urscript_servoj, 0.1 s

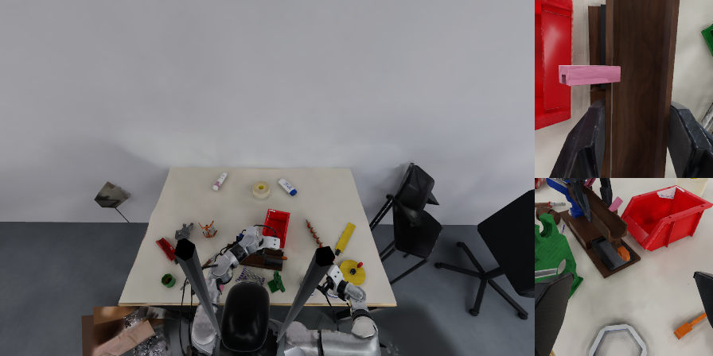R joints -73 -109 110 -2 94 -41 54, 252 -229 162, 59 74 -32, 78 -62 0, 81. L joints -99 16 -70 49 -13 37 -75, 344 -24 88, -3 -28 -96, -100 8 1, 37. Camera -49 -47 1061, 65 3 -76, 6 -100 1
servoj([-1.2701, -1.9054, 1.9277, -0.0271, 1.6448, -0.7105, 0.9485]) # right
rq_move(6) # right
servoj([-1.7274, 0.2830, -1.2204, 0.8594, -0.2218, 0.6454, -1.3119]) # left
rq_move(141) # left

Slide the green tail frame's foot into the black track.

rq_move(5) # right
servoj([-1.7308, 0.2768, -1.2463, 0.8734, -0.2021, 0.6442, -1.3191]) # left
rq_move(255) # left
